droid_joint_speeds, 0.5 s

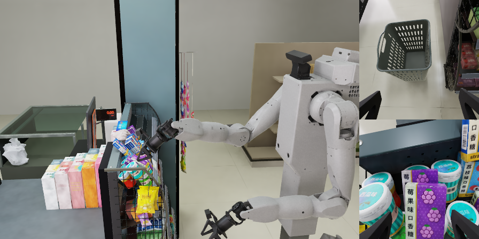R joints -54 13 17 53 -48 -47 -58, 878 30 153, 69 -12 -71, -23 -97 -6, 68. L joints -5 8 -1 -96 0 39 1, 600 280 -161, 78 6 -62, -3 -99 -14, 89. Torso joints -63. Base. Camera 862 1423 846, -12 -93 -34, -99 12 0

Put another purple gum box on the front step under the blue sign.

[-0.09, -0.04, 0.15, -0.24, 0.04, 0.22, 0.04, 0.24, 0.00, 0.00, 0.00, 0.00, 0.00, 0.00, 0.00, 0.01, 0.000, 0.000, 0.000, 0.000]
